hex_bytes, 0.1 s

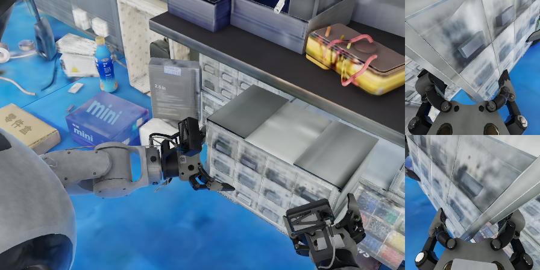R 215 590 457, -5 3 100, 91 -40 6, 121. L 59 591 582, 98 2 17, 15 40 -90, 121. Camera 851, 0 67 74, 100 0 0

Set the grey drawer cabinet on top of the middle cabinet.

80B87C8067FB7FF8060008417EB86C800800800000
